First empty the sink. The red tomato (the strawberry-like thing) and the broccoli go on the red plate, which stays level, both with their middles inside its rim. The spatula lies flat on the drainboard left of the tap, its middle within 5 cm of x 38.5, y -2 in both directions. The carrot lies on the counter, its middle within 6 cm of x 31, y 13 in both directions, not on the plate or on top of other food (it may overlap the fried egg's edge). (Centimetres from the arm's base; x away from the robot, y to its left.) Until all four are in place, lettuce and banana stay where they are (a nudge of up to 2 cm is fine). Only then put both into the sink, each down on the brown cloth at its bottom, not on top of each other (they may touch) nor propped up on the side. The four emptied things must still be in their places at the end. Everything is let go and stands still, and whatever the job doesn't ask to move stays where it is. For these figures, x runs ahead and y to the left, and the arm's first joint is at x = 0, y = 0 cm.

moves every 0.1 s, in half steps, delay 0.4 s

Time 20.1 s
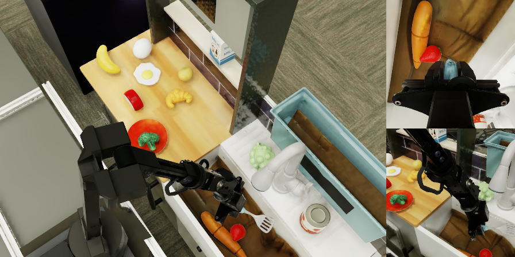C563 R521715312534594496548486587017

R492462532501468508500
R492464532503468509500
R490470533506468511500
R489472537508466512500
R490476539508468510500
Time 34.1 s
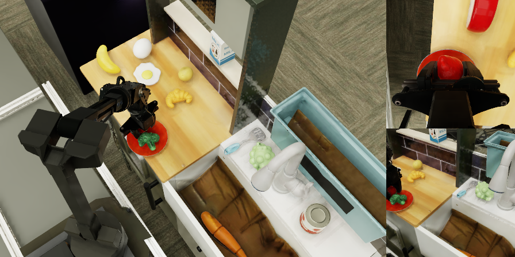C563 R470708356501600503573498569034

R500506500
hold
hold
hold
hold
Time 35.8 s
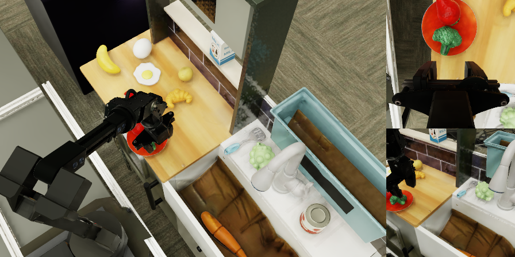C563 R480696342506600504575493565039

R537496464502502489500
R547498457505500484500
R553500446504504482500
R536498463502502487500
R534504463502504487500
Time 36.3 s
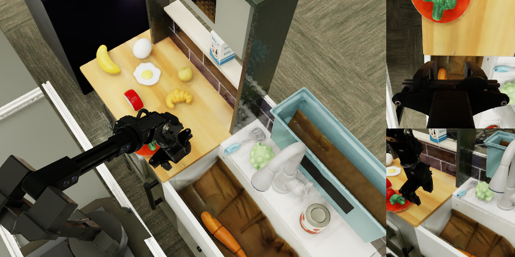C563 R490696333515599506575485564039

R547508457504500482500
R551514445502504482500
R533510461501506489500
R528520463496502499500
R535534461491498503500
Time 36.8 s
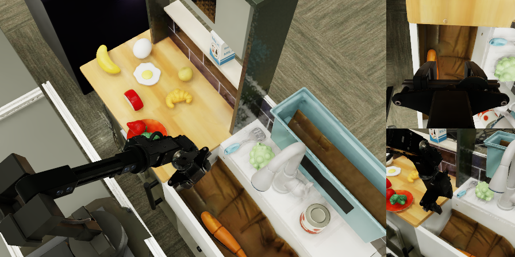C563 R501697323529595509572472563039

R535536459492502507500
R530544463489498517500
R535550465484498522500
R526544472486498520500
R521544476487496519500
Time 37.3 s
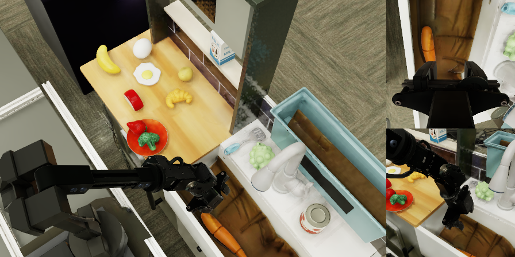C563 R510703312533594506571471564039

R520546478488494521500
R519546481487496519500
R514534485490496514500
R513526487493496511500
R513522489492498509500
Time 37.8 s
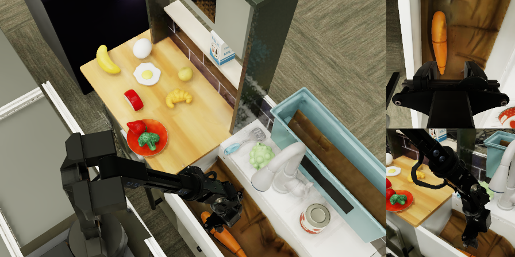C563 R516715305517598496573490567039

R511518490494498508500
R508514493496496508500
R508512493496498506500
R509512495495498504500
R508512493496496506500
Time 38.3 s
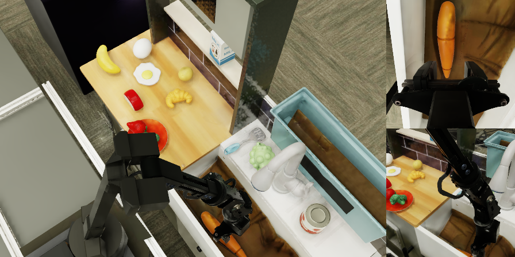C563 R519723301506599489572503569039

R508512493496498506500
R509506495
R506500498
R504498499
R504498499
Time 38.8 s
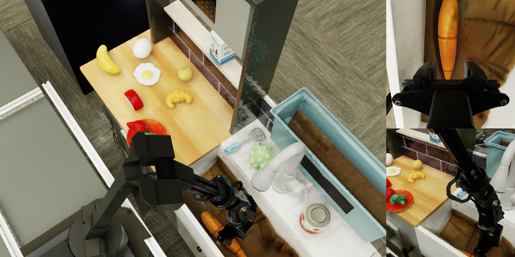C563 R520727300501599486571509570039

R504498499
R506498498
hold
hold
hold
hold
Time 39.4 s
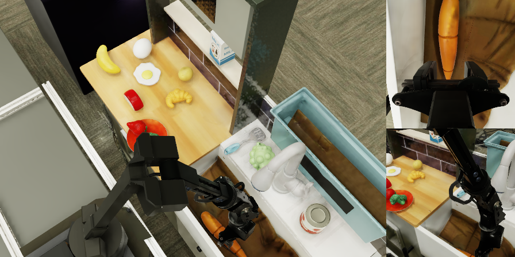C563 R520727300500599486571510570039

R500512500500500506500
R499526503498502511500
R497536503496504514500
R496540501497504516500
R496536501499502509500
R498532501
R497524499
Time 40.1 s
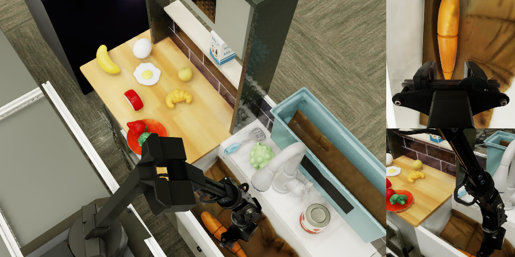C563 R521731299495599484570515570039

R498520501
R500510500
R503504501
R503504501502500499494
R502502499502500499494
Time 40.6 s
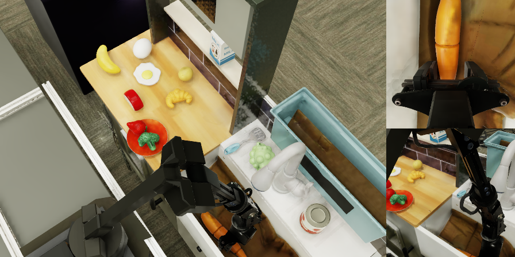C563 R519738299488598482570521569039

R503502501499502498488
R503502501499502498488
R503502501502500499488
R501502504502500499488
R503500501499500498494
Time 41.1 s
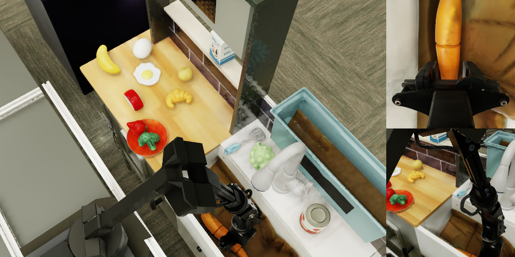C563 R520739299488598482570521568032

R503500501500500500494
R501478508500500500494
R500456513500500500504
R502438512502498487500
R506426511502496470500
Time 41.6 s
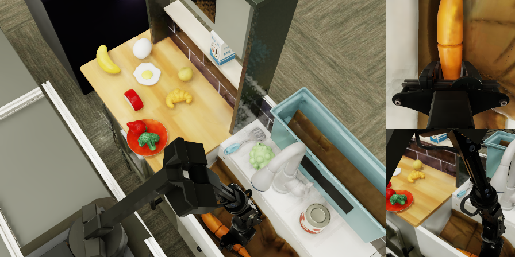C563 R520739299488598482570521568027

R501450510501496478500
R496480506501496496500
R497494503
R495494504
R496494501
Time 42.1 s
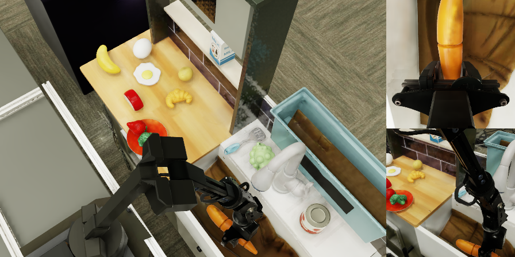C563 R522729300500599484573511567027

R494494502
R497494503
R497496503
hold
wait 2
R488474502504496492500
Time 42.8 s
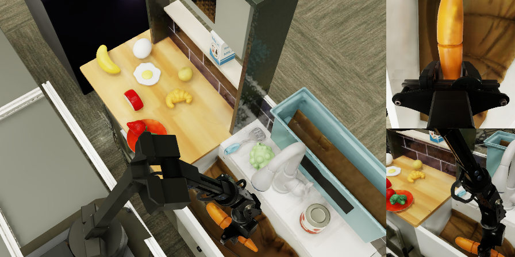C563 R522727301501599484573510568027

R477446508507492483500
R470426523512488473500
R469416538516484465500
R463422559508476480500
R465430577501470496500
R473454581497470503500
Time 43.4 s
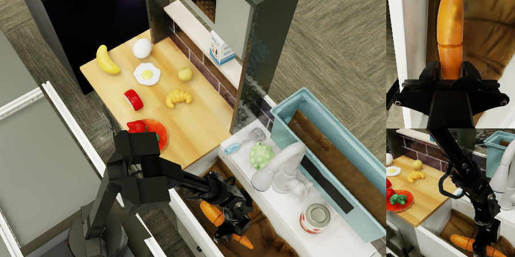C563 R518720301508599487571503571027

R480472577497474505500
R483478575498478507500
R491484549499486503500
R493490549499488503500
R489494561496486508500
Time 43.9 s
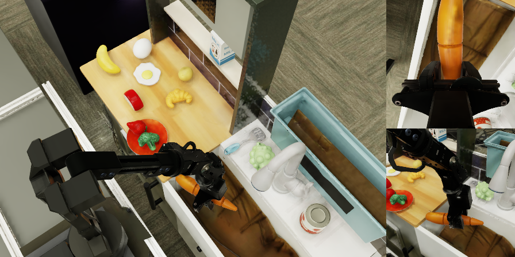C563 R508705316517598492554498584027

R486492577498482507500
R489498548497490505500
R491504549500490506500
R490506563499486509500
R488506576497482510500
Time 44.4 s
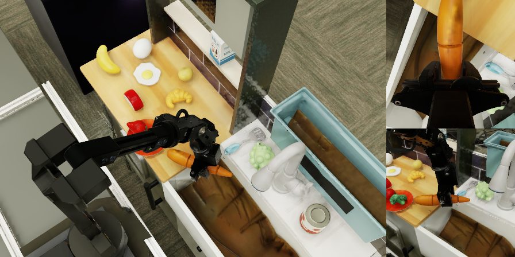C563 R505701331514599493540501592028

R491506547498488507500
R494516544505502509500
R494522551510512511500
R496522552510510511500
R496518544508508510500
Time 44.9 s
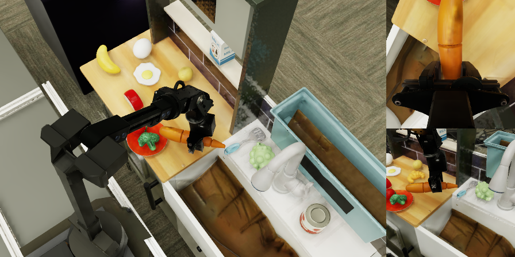C563 R501701345510599493530504595028

R501510527506506504500
R503518514
R502524512503504501500
R501524510
R501522508
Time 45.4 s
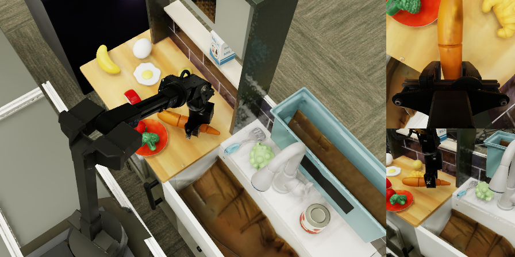C563 R500704355501600499535501594028

R501520510501502502500
R501520508
R501518510503504501500
R503516509
R503512508501502502515
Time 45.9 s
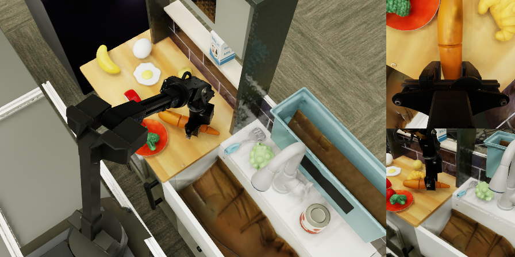C563 R500708356500600500536500593028

R502510506501502502515
R501510502501502502509
R501506504
R501508504
R503506501
